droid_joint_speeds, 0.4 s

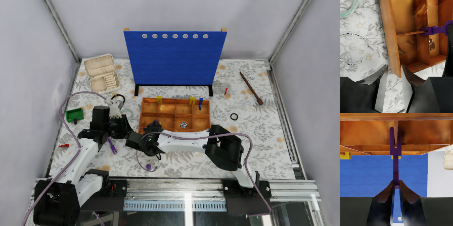R joints 73 122 90 -46 43 -110, 262 86 110, 70 -4 -71, 5 100 0, 8. L joints -8 57 29 -21 24 -14, 233 203 96, 56 -46 -69, -18 -88 44, 23. Camera -176 25 981, 50 0 -87, 0 -100 0

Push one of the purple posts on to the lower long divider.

[0.00, 0.04, -0.05, 0.09, 0.00, 0.00, 1.00, 0.00, 0.00, 0.00, 0.00, 0.00, 0.00, 0.75]
